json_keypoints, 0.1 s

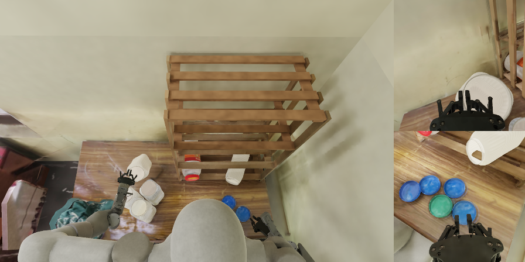R 162 -293 170, 61 42 -67, 57 -82 0, 15. L 392 393 330, 99 -11 -13, -14 -95 -29, 5. Camera 43 40 1412, 49 -1 -87, -1 -100 1
{"right": {"points": [88.7, -343.9, 250.6, 152.0, -278.9, 170.2, 172.0, -307.9, 170.1]}, "left": {"points": [273.7, 405.9, 345.3, 390.3, 381.2, 326.2, 393.8, 404.9, 333.5]}}

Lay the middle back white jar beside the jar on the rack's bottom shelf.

{"right": {"points": [88.7, -343.7, 250.6, 152.1, -278.6, 170.2, 172.1, -307.7, 170.2]}, "left": {"points": [258.2, 403.7, 360.5, 373.8, 371.4, 350.8, 377.7, 389.4, 358.6]}}
